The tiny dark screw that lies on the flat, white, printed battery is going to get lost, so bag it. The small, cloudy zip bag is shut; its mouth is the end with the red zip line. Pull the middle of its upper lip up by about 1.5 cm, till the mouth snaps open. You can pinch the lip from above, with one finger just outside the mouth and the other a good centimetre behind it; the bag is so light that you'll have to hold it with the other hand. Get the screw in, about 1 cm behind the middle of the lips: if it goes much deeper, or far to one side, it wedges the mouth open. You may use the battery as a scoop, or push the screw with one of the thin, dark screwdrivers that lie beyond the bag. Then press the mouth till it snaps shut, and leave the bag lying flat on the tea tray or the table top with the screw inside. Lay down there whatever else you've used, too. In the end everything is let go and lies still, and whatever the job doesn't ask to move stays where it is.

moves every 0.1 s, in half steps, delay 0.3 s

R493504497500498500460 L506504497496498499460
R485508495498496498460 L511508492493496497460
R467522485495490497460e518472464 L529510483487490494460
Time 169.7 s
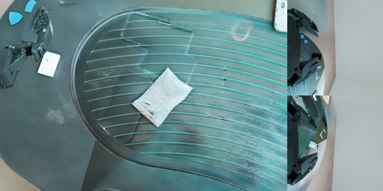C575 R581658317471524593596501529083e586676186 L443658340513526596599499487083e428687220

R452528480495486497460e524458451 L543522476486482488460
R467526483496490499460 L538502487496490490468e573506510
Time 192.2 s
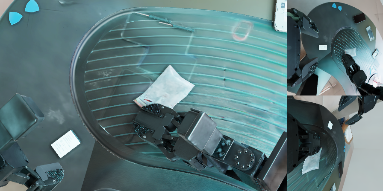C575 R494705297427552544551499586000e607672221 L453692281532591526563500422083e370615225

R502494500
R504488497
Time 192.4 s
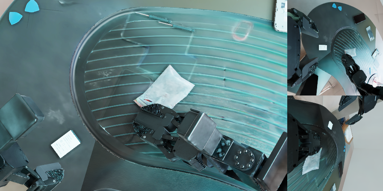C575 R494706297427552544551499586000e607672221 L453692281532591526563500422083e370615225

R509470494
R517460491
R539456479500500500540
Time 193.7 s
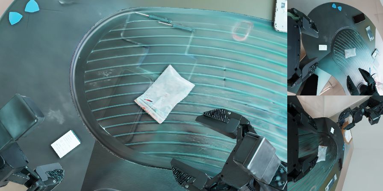C575 R512692285427553544551500586081e624649207 L453692281532591526563500422083e370615225

hold
hold
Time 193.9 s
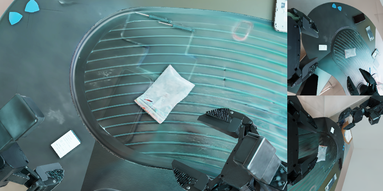C575 R512692285427553544551500586083e625649207 L453692281532591526563500422083e370615225

hold
hold
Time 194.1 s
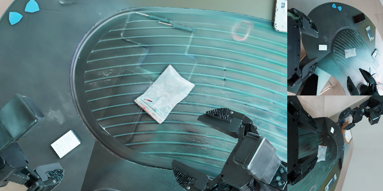C575 R512692285427553544551500586083e625649207 L453692281532591526563500422083e370615225

hold
hold
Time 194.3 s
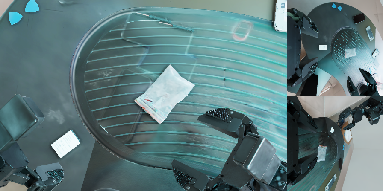C575 R512691285427553544551500586083e625649207 L453692281532591526563500422083e370615225

hold
hold
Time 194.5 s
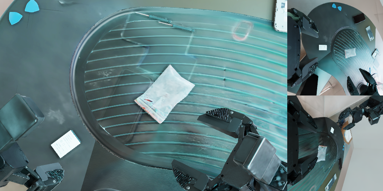C575 R512691285427553544551500586083e625649207 L453692281532591526563500422083e370615225

hold
hold
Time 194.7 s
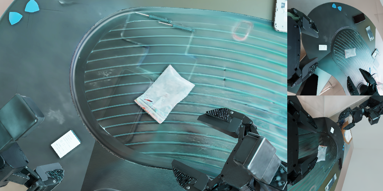C575 R512691285427553544551500586083e625649207 L453692281532591526563500422083e370615225

hold
hold
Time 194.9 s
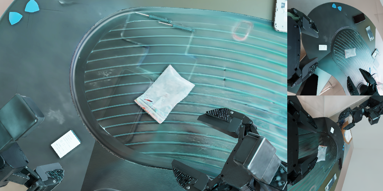C575 R512691285427553544551500586083e625649207 L453692281532591526563500422083e370615225

done
